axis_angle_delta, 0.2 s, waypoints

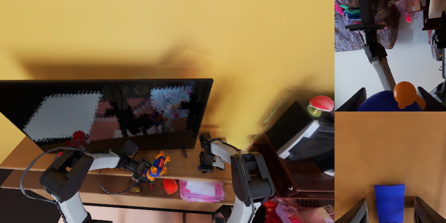R 317 -240 13, -1 0 -100, -100 6 1, 46. L 215 38 101, -31 -92 -22, 94 -34 9, 51. Camera -57 -34 836, 70 3 -71, 6 -100 2

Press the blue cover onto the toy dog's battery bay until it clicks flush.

right position: -0.1 0.0 -0.3; rotation: 0.00 1.00 -0.03 0.4
left position: 0.0 0.0 0.0; gripper: 1.4
